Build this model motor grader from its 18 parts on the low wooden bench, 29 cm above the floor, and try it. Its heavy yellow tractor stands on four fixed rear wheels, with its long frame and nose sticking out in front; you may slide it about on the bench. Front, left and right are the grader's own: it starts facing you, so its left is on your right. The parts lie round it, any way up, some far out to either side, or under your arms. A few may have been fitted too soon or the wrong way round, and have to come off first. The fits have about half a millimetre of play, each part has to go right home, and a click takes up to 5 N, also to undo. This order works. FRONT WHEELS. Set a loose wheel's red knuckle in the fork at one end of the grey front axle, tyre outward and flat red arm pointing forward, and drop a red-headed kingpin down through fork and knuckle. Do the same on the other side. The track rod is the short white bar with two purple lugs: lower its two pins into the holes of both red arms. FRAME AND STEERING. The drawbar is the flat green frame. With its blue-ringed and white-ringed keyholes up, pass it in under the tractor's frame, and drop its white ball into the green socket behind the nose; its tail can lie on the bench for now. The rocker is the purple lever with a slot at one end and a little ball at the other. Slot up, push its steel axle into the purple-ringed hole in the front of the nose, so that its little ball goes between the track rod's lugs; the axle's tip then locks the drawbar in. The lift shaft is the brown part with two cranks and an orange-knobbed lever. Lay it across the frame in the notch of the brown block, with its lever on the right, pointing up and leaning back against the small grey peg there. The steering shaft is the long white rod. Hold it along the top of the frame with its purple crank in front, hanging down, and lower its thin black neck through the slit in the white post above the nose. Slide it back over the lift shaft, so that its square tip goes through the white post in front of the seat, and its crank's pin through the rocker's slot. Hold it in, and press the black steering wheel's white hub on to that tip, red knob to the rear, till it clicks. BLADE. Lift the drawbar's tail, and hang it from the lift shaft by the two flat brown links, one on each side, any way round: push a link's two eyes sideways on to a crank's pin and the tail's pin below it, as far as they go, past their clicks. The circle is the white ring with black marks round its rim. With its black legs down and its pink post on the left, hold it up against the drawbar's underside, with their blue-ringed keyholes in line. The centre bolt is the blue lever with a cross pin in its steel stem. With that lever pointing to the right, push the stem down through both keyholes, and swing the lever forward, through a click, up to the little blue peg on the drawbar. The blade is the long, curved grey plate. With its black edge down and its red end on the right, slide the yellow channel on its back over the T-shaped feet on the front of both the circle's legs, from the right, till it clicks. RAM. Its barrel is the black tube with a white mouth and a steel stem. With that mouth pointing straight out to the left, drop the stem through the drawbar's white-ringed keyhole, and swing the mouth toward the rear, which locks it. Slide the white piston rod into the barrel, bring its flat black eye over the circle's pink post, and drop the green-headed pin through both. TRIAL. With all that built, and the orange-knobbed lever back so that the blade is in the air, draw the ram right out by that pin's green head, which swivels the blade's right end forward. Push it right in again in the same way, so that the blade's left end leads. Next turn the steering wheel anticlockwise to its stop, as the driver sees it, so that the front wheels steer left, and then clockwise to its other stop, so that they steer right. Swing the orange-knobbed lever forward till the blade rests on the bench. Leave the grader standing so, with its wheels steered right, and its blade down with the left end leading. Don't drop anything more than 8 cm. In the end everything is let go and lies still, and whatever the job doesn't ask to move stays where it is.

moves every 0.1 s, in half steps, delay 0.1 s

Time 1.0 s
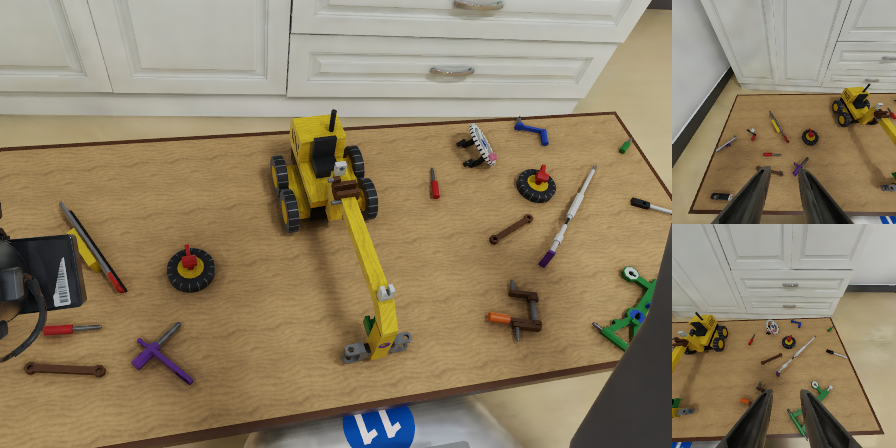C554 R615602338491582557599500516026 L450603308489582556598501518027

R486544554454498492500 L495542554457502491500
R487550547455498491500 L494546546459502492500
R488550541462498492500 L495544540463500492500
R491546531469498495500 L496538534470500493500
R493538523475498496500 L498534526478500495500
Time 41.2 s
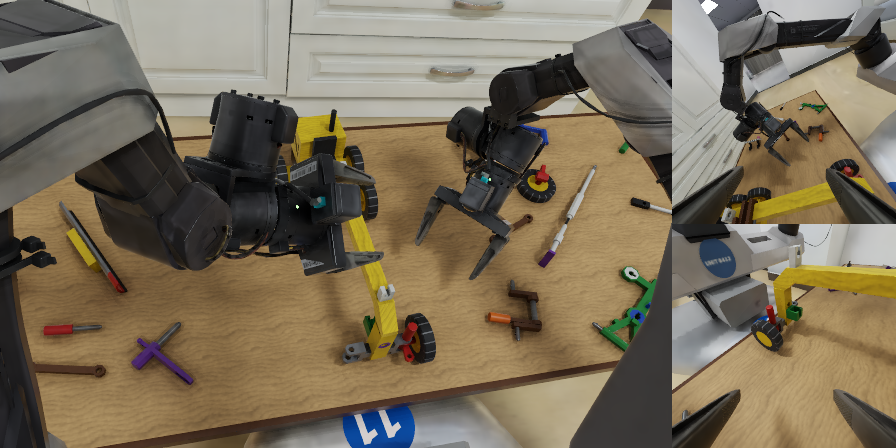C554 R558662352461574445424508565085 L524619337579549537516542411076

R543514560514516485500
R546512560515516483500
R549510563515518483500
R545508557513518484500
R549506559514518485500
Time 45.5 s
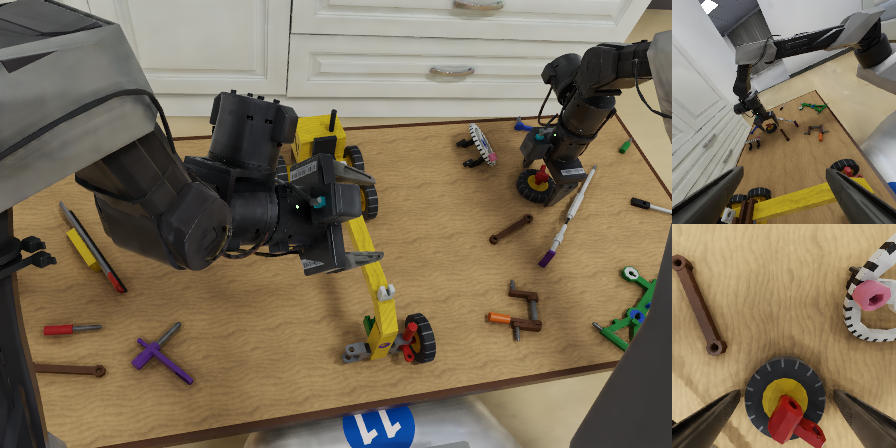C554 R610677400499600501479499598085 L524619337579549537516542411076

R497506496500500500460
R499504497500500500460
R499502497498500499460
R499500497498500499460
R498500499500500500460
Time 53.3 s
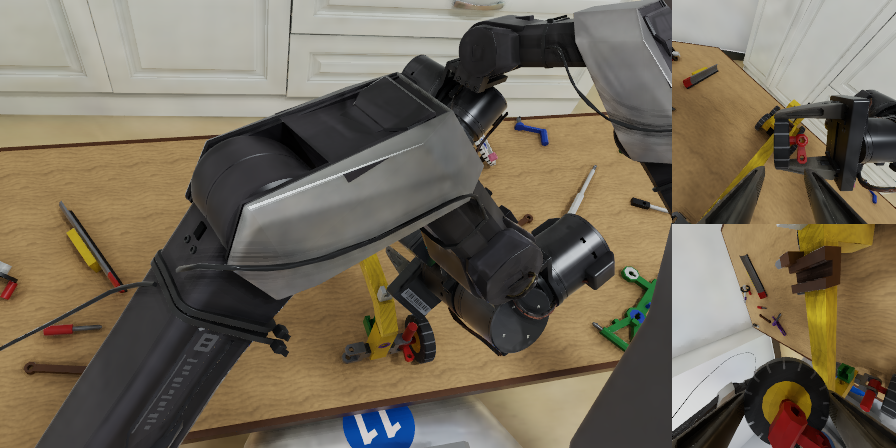C554 R527633344438550439564577498066 L533629337473559576563451560037

L488510519499500497500
L493508514
L492508512
L495510511
L495510511
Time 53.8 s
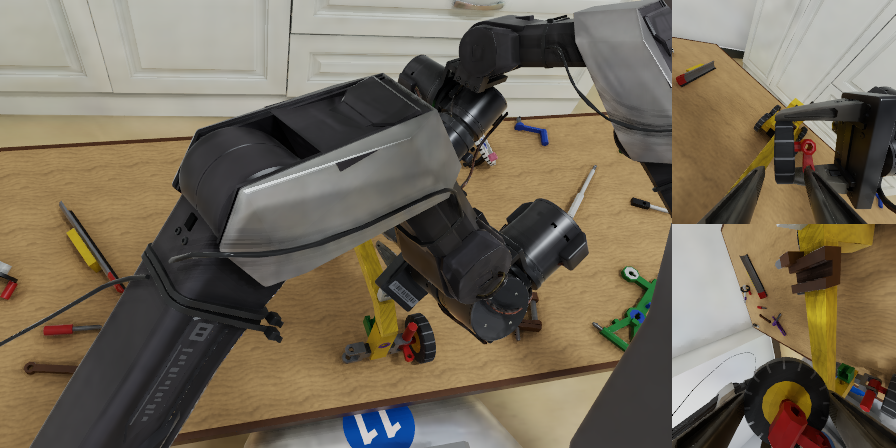C554 R527633344438550439564577498066 L531632341473559576563451560037

L496506507
L498504504
L501504503
L501502503498500499463
L500502500498500499463
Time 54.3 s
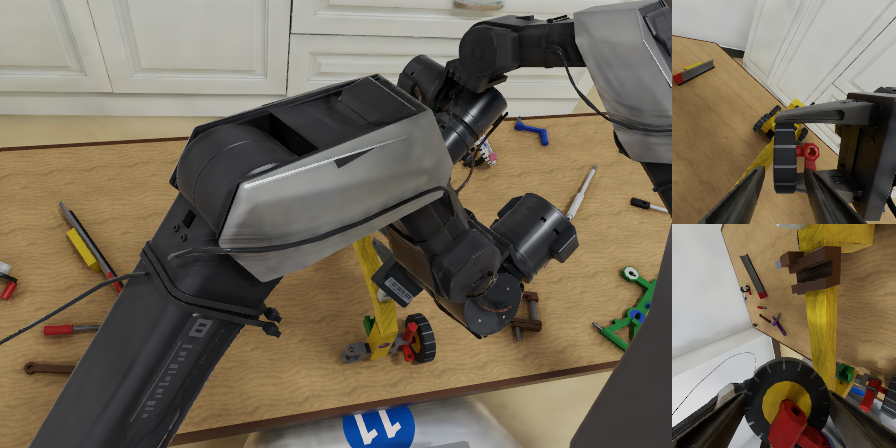C554 R527633344438550439564577498066 L531633342473559576562451561031

L502500501500500500476
L500500500500500500485
L502500501500500500485
L500500500500500500485
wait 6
R500502500500500500514
R502502501500500500512
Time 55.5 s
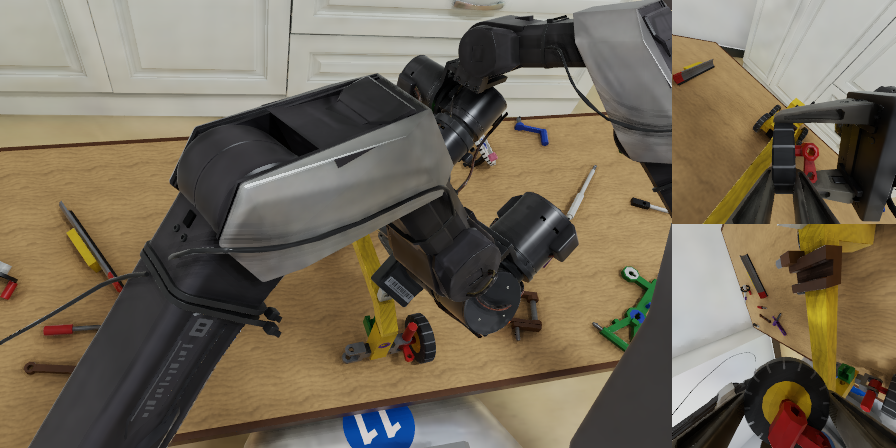C554 R527633344438550439564577498066 L531633343473559576562451561016

R502500501500500500510
hold
R507496508
R514492516
R513494518
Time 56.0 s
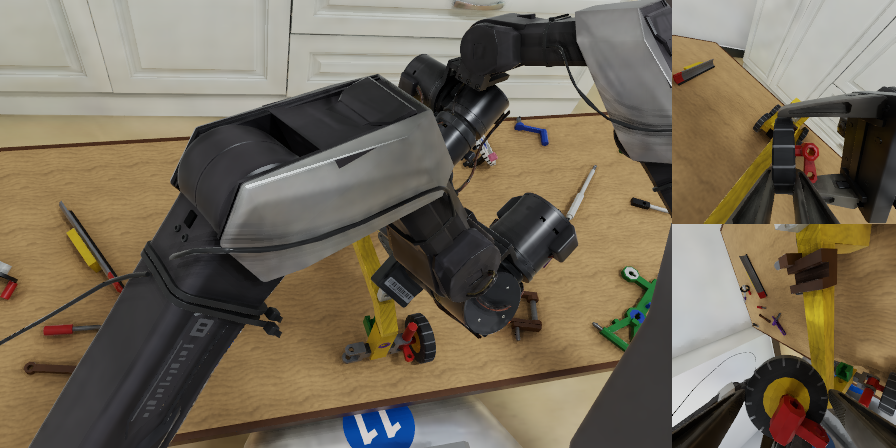C554 R528632345438550439564577498077 L531633343473559576562451561016

R519490523
R528482528
R521488524
R509500514
R502506501
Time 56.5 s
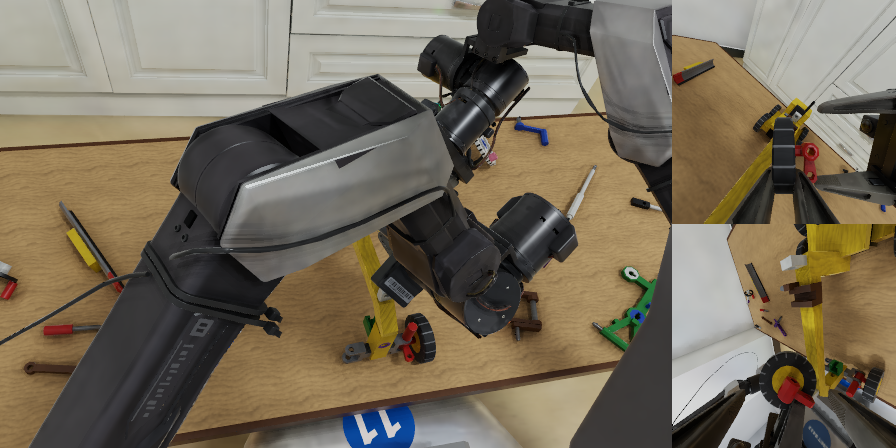C554 R533628350438550440564577498077 L531633343473559576562451561016

hold
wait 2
L496484494492506503490
L493468487487512504490
L482474482482516509490
L475488478477520513490
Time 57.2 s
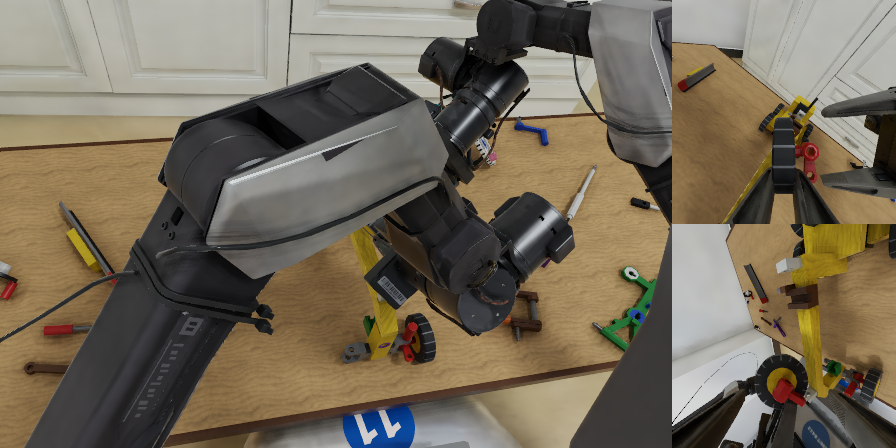C554 R533628350438550440564577497077 L529632340474564572568458561016

L468506470472522515490
L465514467472520515490
L462516465473520513490
L463516463473520513490
L459518461471520512490
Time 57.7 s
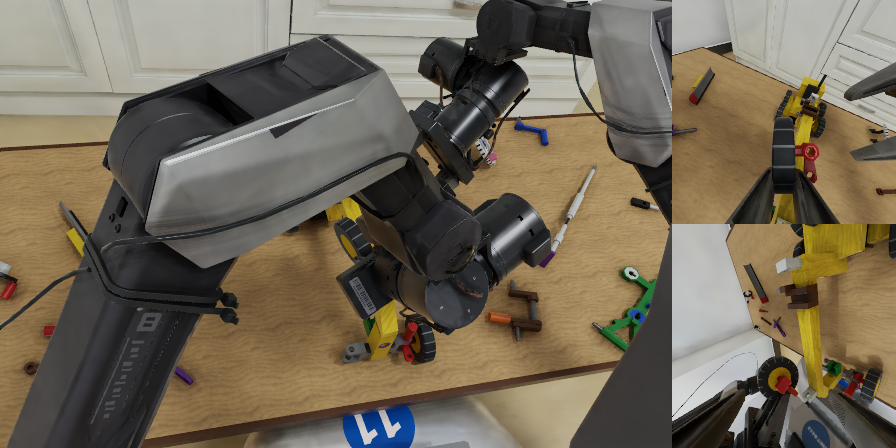C554 R533628350438550440564577497077 L523635332479577560582481553016

L460518459471520512490
L458522456471518512490
L458524454469518511490
L460530450470518510490
L460534450470518507490
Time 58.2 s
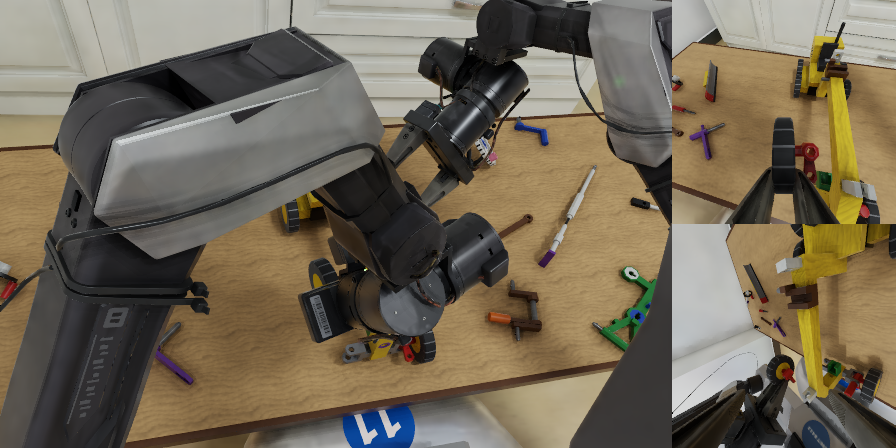C554 R533628350438550440564577497077 L514641321480589542592502540016

L470546453474516502490
L480556460479510498490
L484558465481508497490
L494562477488506496490
L502558487496502494490
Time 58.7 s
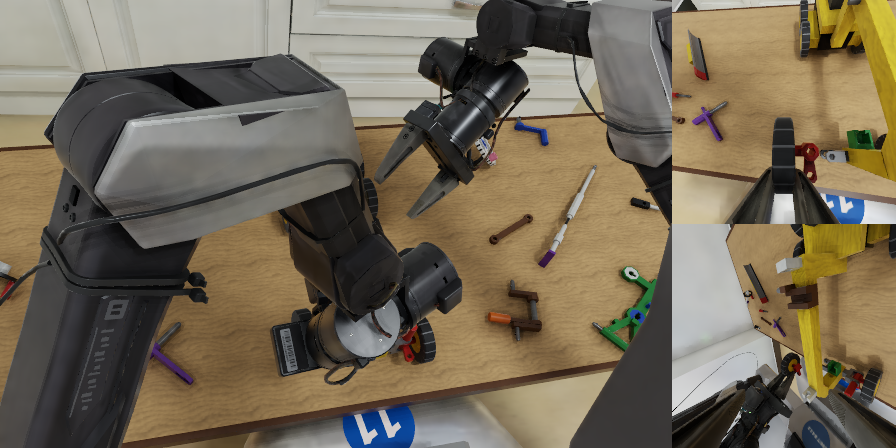C554 R533628350438550440564577497077 L509653311485595526596507527016

L506552492498500495490
L503544490497500496490
L504536493497500496490
L498522495
L503516499
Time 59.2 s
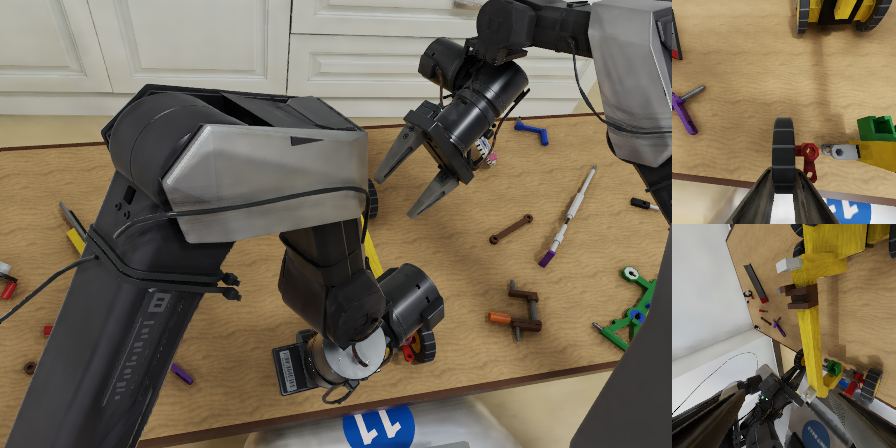C554 R533628350438550440564577497077 L511662310490596525596503527016

L506514501
L510516503
L512514504499500497490
L513514505
L511514505
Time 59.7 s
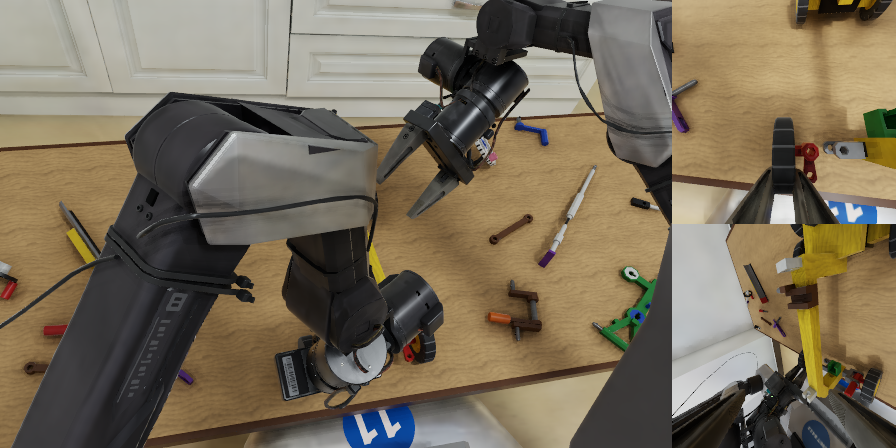C554 R533628350438550440564577497077 L512666309490597524596503527016

L509510505
L505506503
L504502502
hold
hold
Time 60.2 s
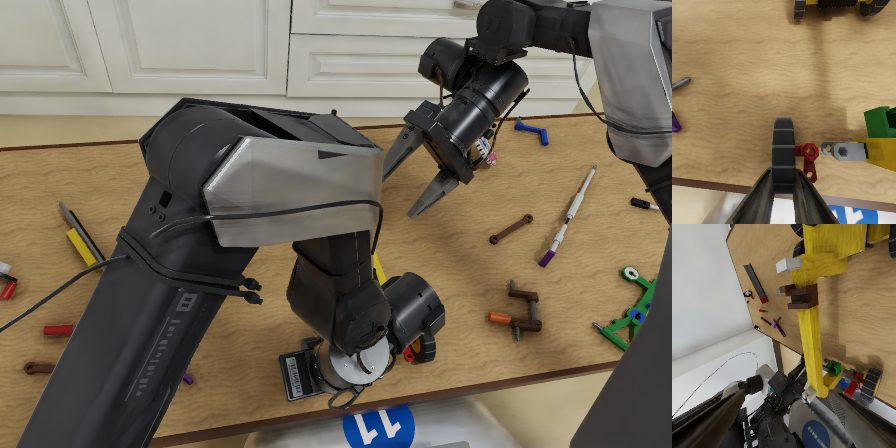C554 R533628350438550440564577497077 L513667310490597524596503527016

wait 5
L506500501501500498490
L511502501
L511502501
L511500501
L513500500502500501490
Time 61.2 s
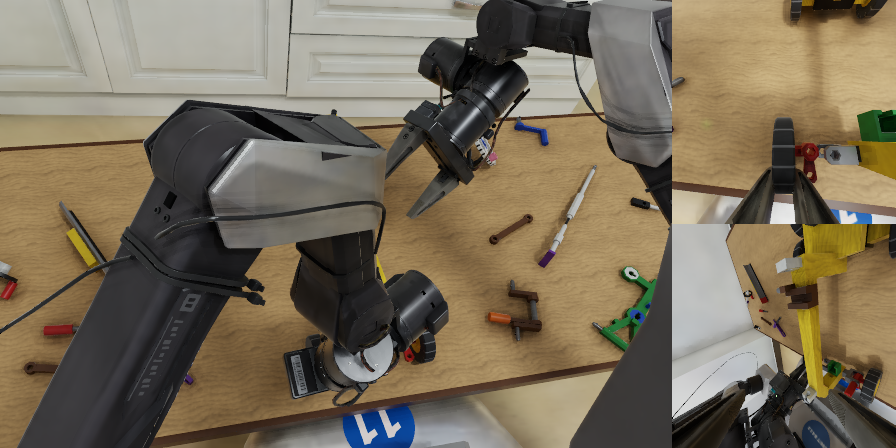C554 R533628350438550440564577497077 L515668311491597524596502527016

L512500499
L506500496
L500500496
hold
L500498496
L500498496
hold
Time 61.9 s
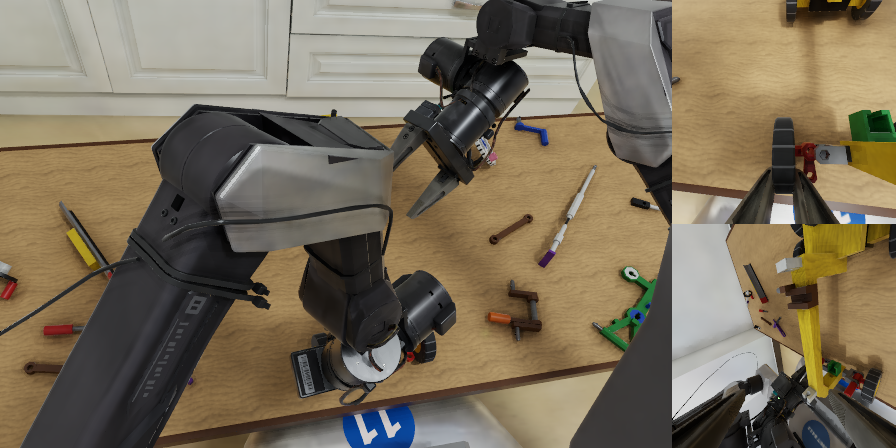C554 R533628350438550440564577497077 L516668311492596525596501527016

hold
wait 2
L504500500
L510502503
L514502503499500497490
L514502503
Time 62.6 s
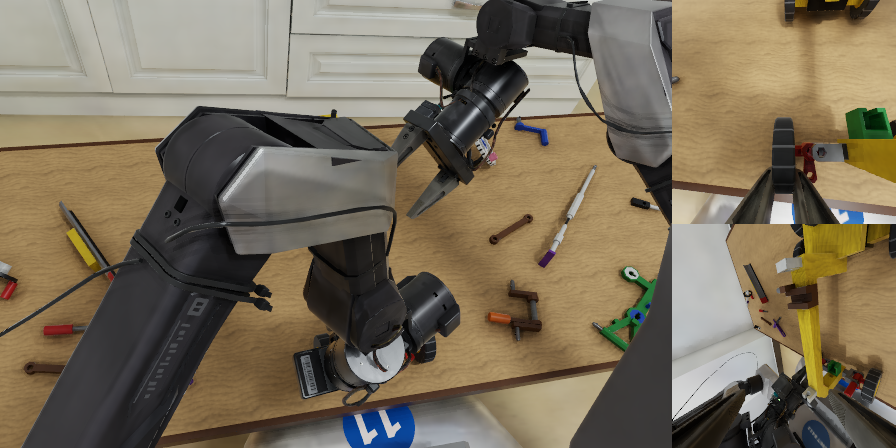C554 R533628350438550440564577497077 L517667311491596525596501527016

L509502500
L506500501
hold
hold
hold
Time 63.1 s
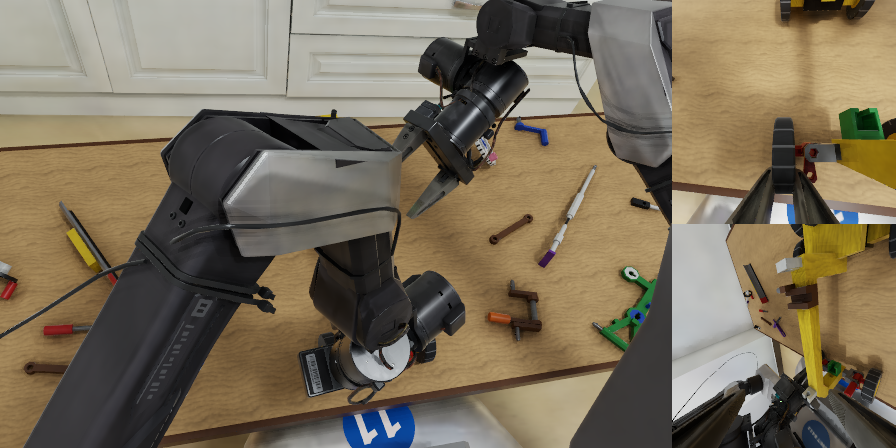C554 R533628350438550440564577497077 L519668312492596525596501527016

L503500499501500498514
L501500498501502498514
L501492498500500500512
L500484500
L499466497500502500500
L503450499498504499500
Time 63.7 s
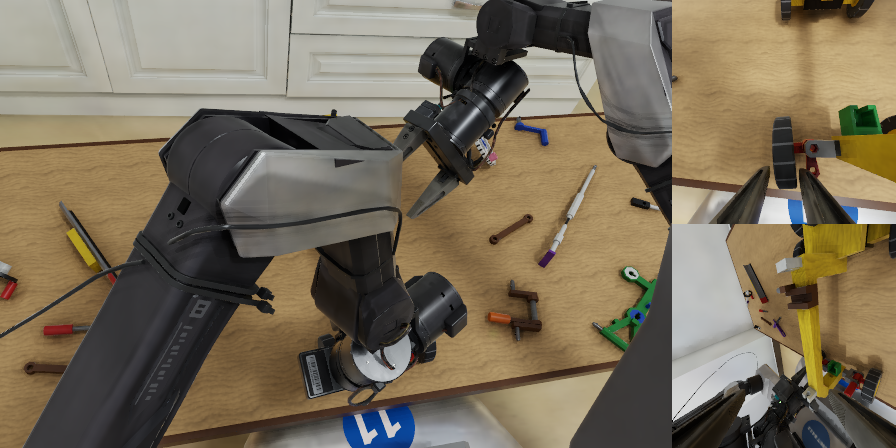C554 R533628350438550440564577497077 L518666311491597524596502527028

L486436513490516502500
L469428529484526505500
L454432542482526504500
L446438544483524503500
L441454541481524502500
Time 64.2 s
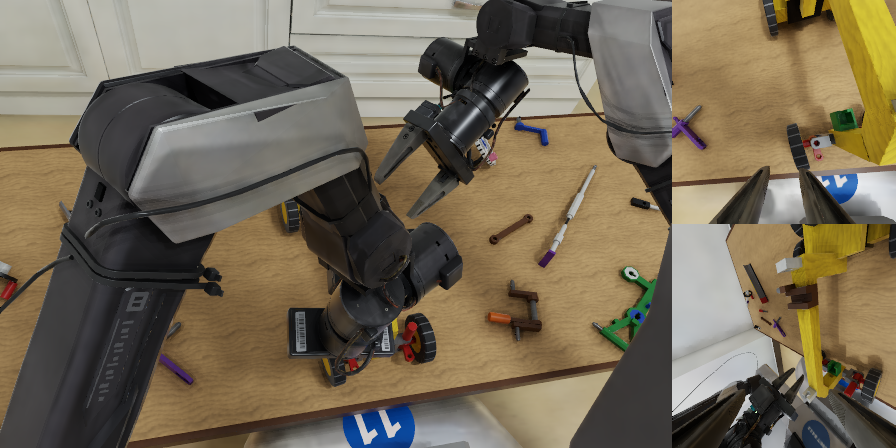C554 R533628350438550440564577497077 L514654312491599514599508507028

L438466538480524499500
L434478536481522497500
L429486533481522497500
L426492530482524495500
L426496530483524494500
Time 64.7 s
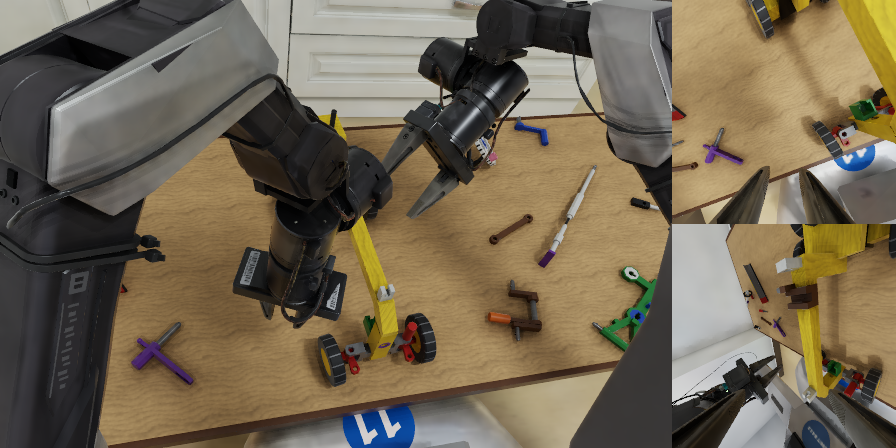C554 R533628350438550440564577497077 L499647319494600495597505475028

L424500526485524490500
L424504526486522488500
L419506522487522486500
L419508522489522483500
L417508518492522480500
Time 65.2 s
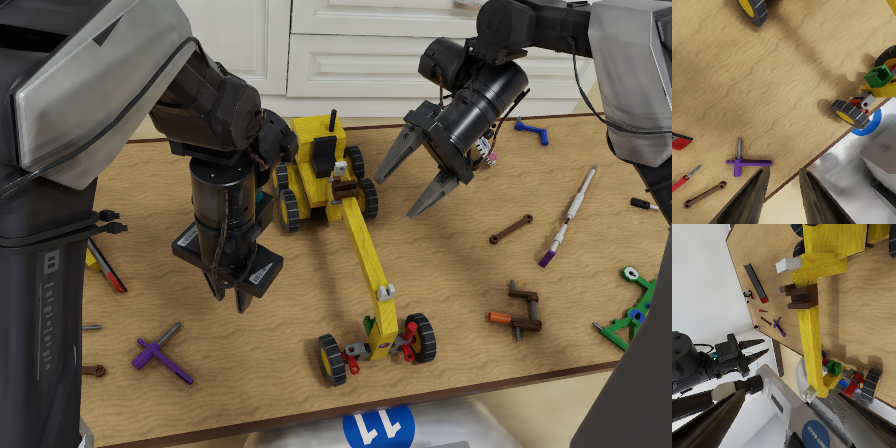C554 R533628350438550440564577497077 L484647324503598482585488449028

L416508515495522479500
L415506513498520481500
L415506513501520480500
L415506508506520479500
L415508508509518478500
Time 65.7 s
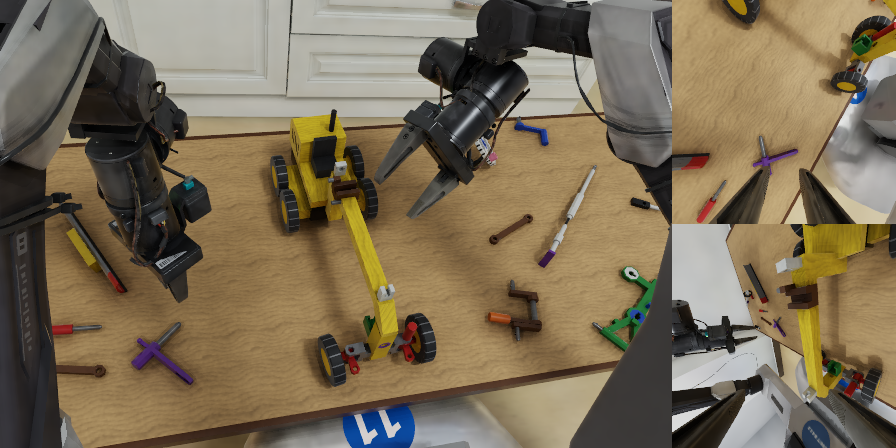C554 R533628350438550440564577497077 L469648326516596477567472431028

L414508505513516480500
L415510504515516480500
L414514501518516482500
L414518501522516484500
L414526496524516488500
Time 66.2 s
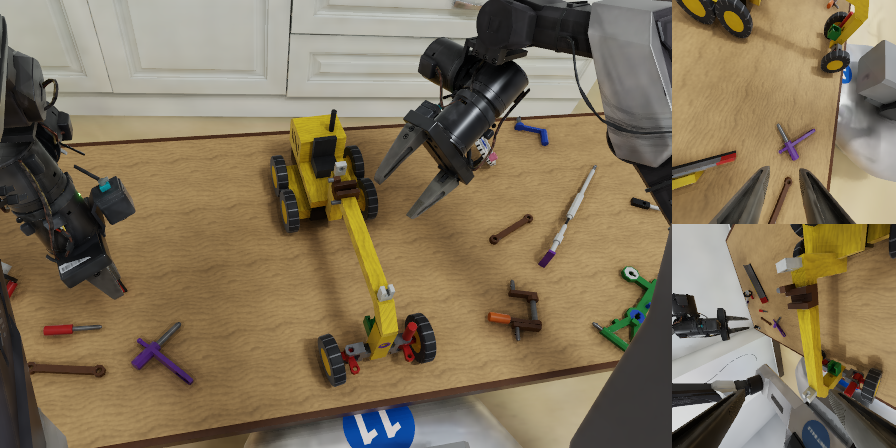C554 R533628350438550440564577497077 L451649328534593485540472413028

L413534494526516489500
L441524492514506494500
L448534487511502497500
L452542489516510495500
L446544486516510495500
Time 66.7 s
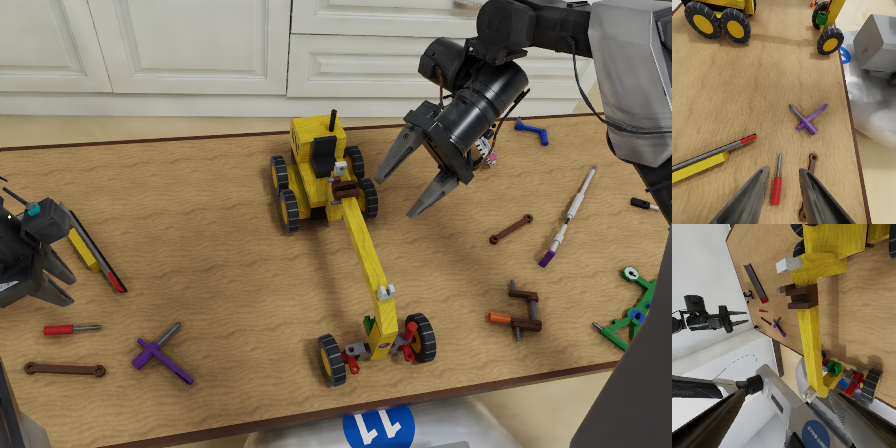C554 R533628350438550440564577497077 L437655329540592498525486404028

L460546482511504497500
L473542486508502497500
L484534487507504499500
L488528489
L489522490504502500500
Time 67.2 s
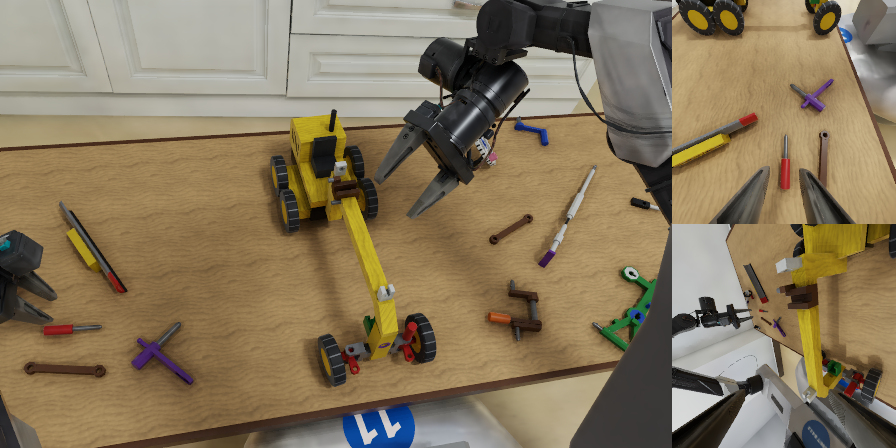C554 R533628350438550440564577497077 L431663327542591504519495402028

L490520493
L490518493504502497500
L490518493
L490518493504500500500
L492514494
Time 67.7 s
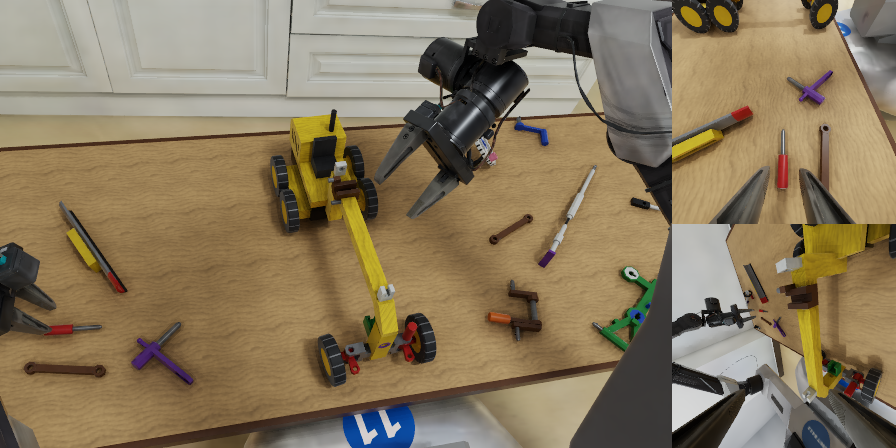C554 R533628350438550440564577497077 L429667326544590506517498401028

L494508495
L496504495
L497502496
L496502498
L496502498
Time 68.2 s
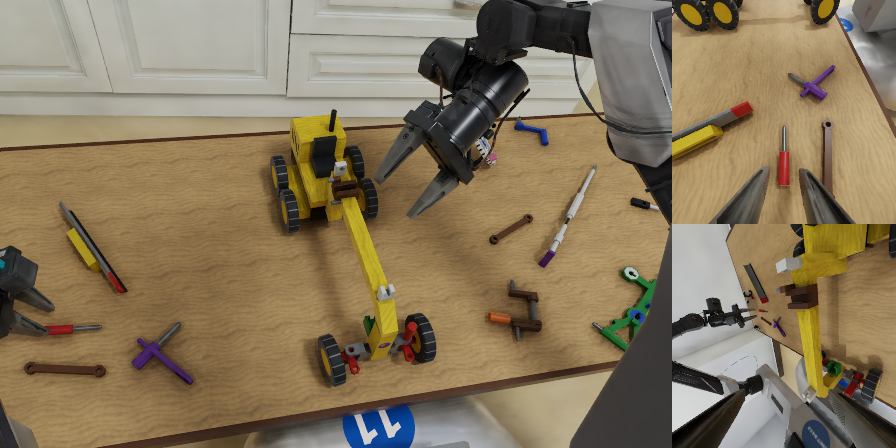C554 R533628350438550440564577497077 L429668326543590507517499401028

hold
hold
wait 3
L506512501
L511522501
L516526499497502501500
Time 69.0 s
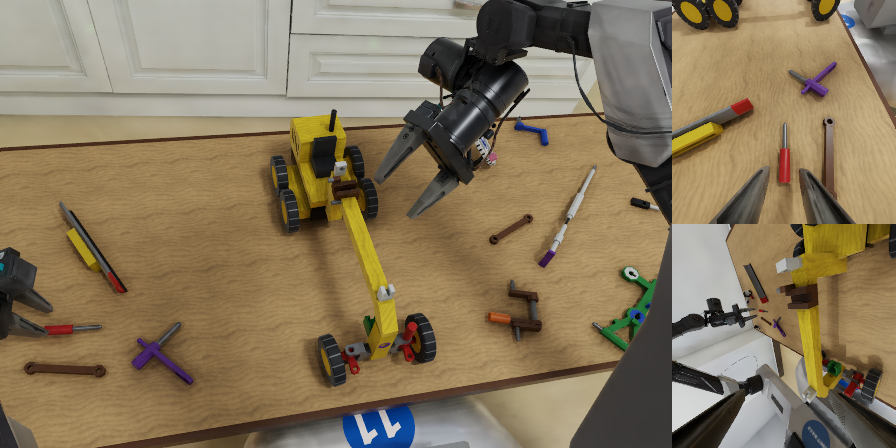C554 R533628350438550440564577497077 L428670326542590508517501402028

L516524499
L513516502
L511514501
L511514501
L511516501
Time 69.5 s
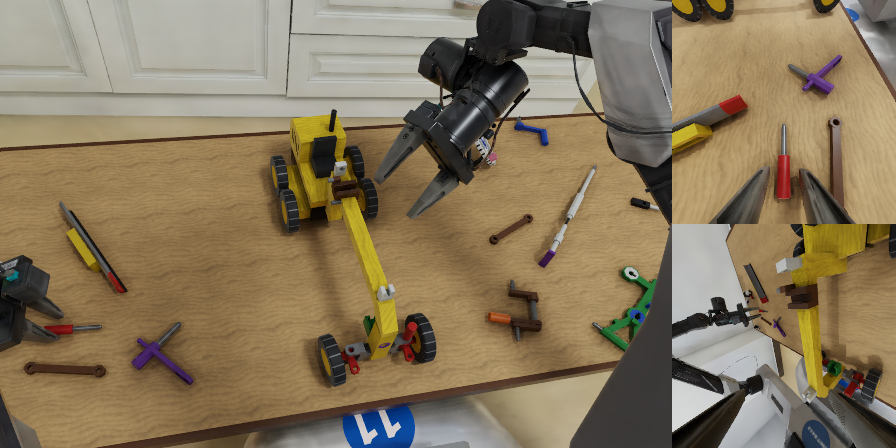C554 R533628350438550440564577497077 L430674326542590507517500401028

L511516501
L509512500
L509508500
L506504501500500500472
L504502500500500500472
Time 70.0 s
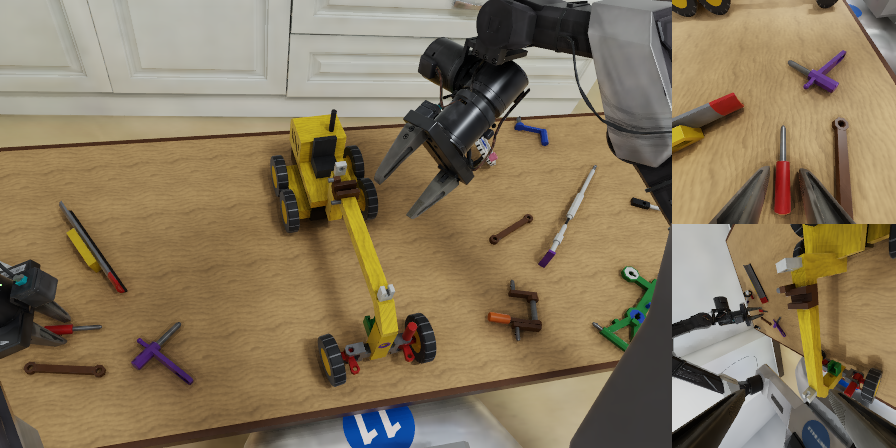C554 R533628350438550440564577497077 L431677326542590507517500401023

L504500500498500499484
L504500500498500499490
L504500502500500500490
L504500502500502500490
hold
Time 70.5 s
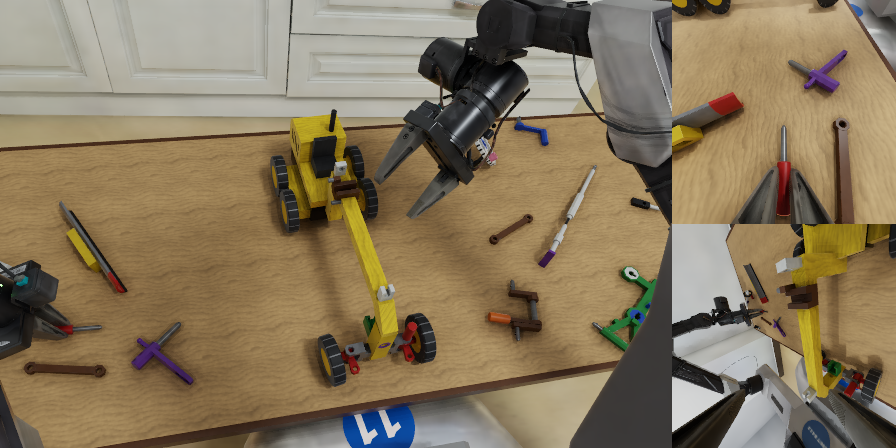C554 R533628350438550440564577497077 L431677326542590507517500401011

hold
hold
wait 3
L508472506496494498490
L518444514494486495490
L531446523490478493490
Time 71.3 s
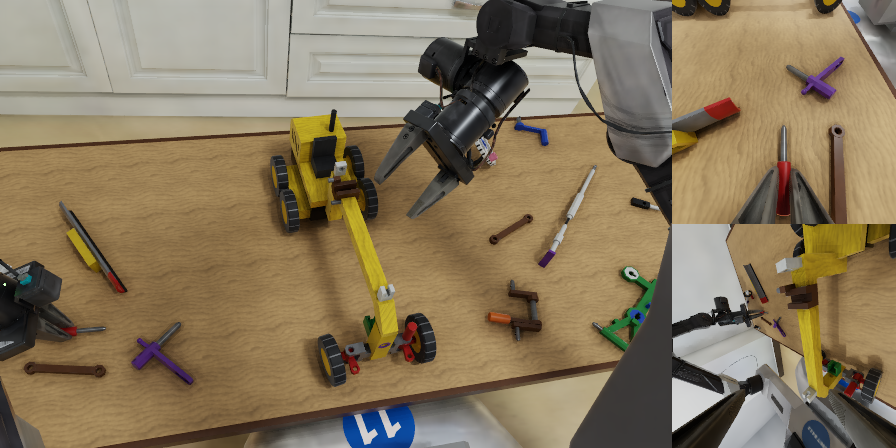C554 R533628350438550440564577497077 L433676325544590505518497402011

L540460532488472492490
L551478528485472490490
L553486523482472486490
L554490521481472488490
L553490518480474490490
